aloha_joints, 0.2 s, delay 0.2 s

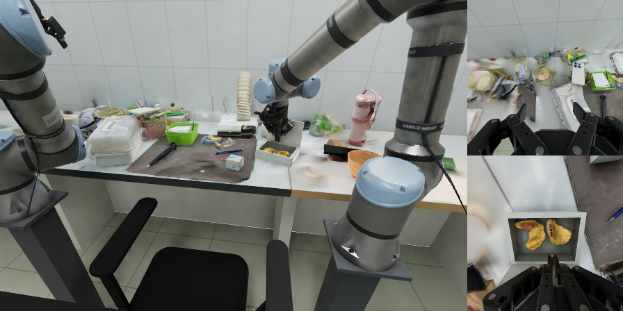R joints -45 -99 -122 -45 80 -113, 465 -287 66, 17 -8 -98, 38 92 0, 8. L joints -45 -52 -110 -85 71 42, 374 556 423, 50 2 -87, -2 -100 -3, 88. Camera -445 -232 484, 86 13 -49, 15 -99 0
[-0.791, -0.915, -1.914, -1.483, 1.231, 0.731, 1.00, -0.780, -1.724, -2.128, -0.792, 1.390, -1.968, 0.09]

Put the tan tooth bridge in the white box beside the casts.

[-0.791, -0.915, -1.914, -1.483, 1.231, 0.731, 1.00, -0.780, -1.739, -2.139, -0.766, 1.389, -1.969, 0.00]
